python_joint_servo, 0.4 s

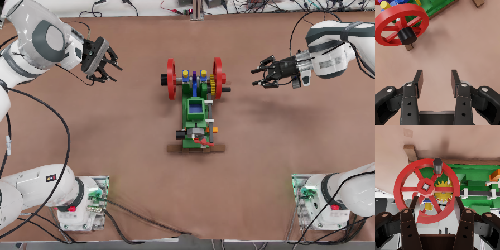R joints 26 6 -12 -138 80 125 43, 460 -237 187, 2 83 -56, -100 1 -3, 52. L joints 16 -21 -28 -139 -41 118 131, 423 320 300, -1 -42 -91, -86 47 -21, 43. Camera -47 30 1042, 33 2 -94, -1 -100 -3
right.servo_j([0.455, 0.097, -0.209, -2.415, 1.401, 2.184, 0.744])
right.gripper.move(0.052)
left.servo_j([0.285, -0.371, -0.483, -2.423, -0.711, 2.056, 2.282])
left.gripper.move(0.043)

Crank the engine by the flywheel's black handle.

right.servo_j([0.454, 0.098, -0.211, -2.407, 1.367, 2.172, 0.786])
